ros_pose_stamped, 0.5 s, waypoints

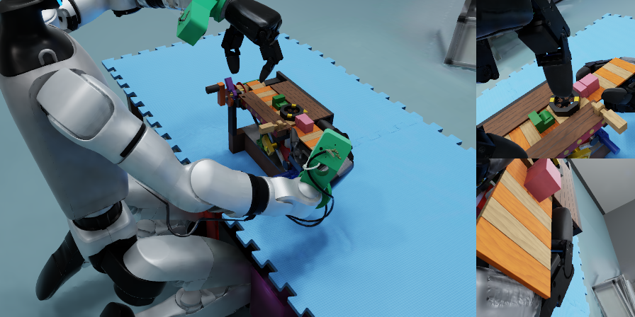R 383 -153 172, 8 95 31, 100 -8 -1, 50, tips 3 55 128, 0 115 121, -42 46 51. L 319 -49 256, -12 -9 -99, -36 93 -4, 51, tips -8 -57 130, -9 -116 125, -46 -48 60. Camera -94 -681 655, 41 67 -62, 85 -53 0
right_pose: {position: {x: 0.3827, y: -0.1529, z: 0.1722}, orientation: {x: -0.435, y: -0.392, z: -0.594, w: 0.552}}
right_gripper: {position: 0.0500}
right_thumb: {thumb_x: 0.0031, thumb_y: 0.0552, thumb_z: 0.1278}
right_index: {index_x: 0.0003, index_y: 0.1146, index_z: 0.1209}
right_middle: {middle_x: -0.0422, middle_y: 0.0459, middle_z: 0.0510}
left_pose: {position: {x: 0.3190, y: -0.0491, z: 0.2562}, orientation: {x: 0.181, y: -0.981, z: 0.033, w: 0.069}}
left_gripper: {position: 0.0508}
left_thumb: {thumb_x: -0.0077, thumb_y: -0.0570, thumb_z: 0.1303}
left_index: {index_x: -0.0091, index_y: -0.1161, index_z: 0.1253}
left_middle: {middle_x: -0.0461, middle_y: -0.0478, middle_z: 0.0600}

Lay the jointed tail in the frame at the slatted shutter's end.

right_pose: {position: {x: 0.3829, y: -0.1523, z: 0.1730}, orientation: {x: -0.435, y: -0.393, z: -0.594, w: 0.550}}
right_gripper: {position: 0.0579}
right_index: {index_x: 0.0003, index_y: 0.1148, index_z: 0.1209}
right_middle: {middle_x: -0.0422, middle_y: 0.0459, middle_z: 0.0509}
left_pose: {position: {x: 0.3188, y: -0.0493, z: 0.2560}, orientation: {x: 0.181, y: -0.981, z: 0.033, w: 0.069}}
left_gripper: {position: 0.0573}
left_thumb: {thumb_x: -0.0076, thumb_y: -0.0576, thumb_z: 0.1303}
left_index: {index_x: -0.0089, index_y: -0.1155, index_z: 0.1252}
